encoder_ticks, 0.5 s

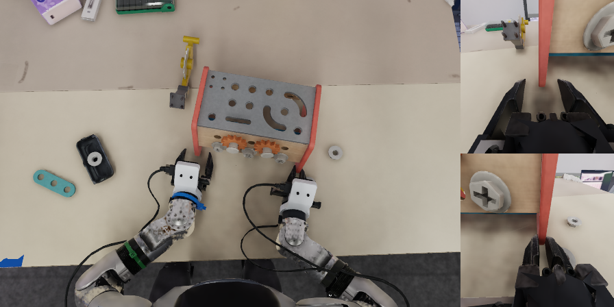R joints -3 -46 42 -22 43 -3 -58, 282 -170 23, 93 -19 -32, -20 -98 1, 11. L joints -20 32 -48 -13 -42 10 44, 323 58 20, 93 -17 -33, -18 -98 -1, 53. Camera 103 -6 847, 26 -1 -97, -2 -100 1
2011,1521,2530,1796,2535,2018,1384,11,1819,2411,1497,1903,1570,2167,2544,53

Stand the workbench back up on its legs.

2011,1521,2530,1796,2535,2018,1384,0,1896,2480,1537,1716,1501,2195,2619,53
